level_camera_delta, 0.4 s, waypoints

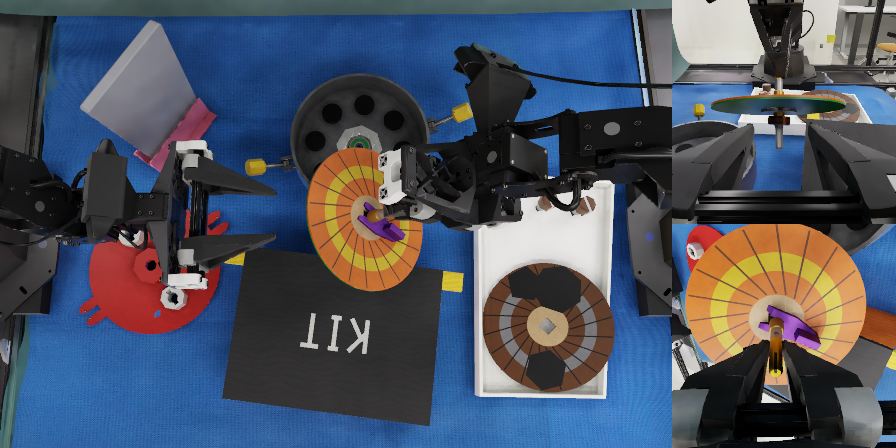R 53 600 147, -59 81 -2, 81 59 -4, 9. L -85 602 142, 100 -1 1, 1 -1 -100, 41. Camera 792, -2 98 21, 100 2 0

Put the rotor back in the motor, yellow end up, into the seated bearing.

R500493497504500539491 L501500499500501500501
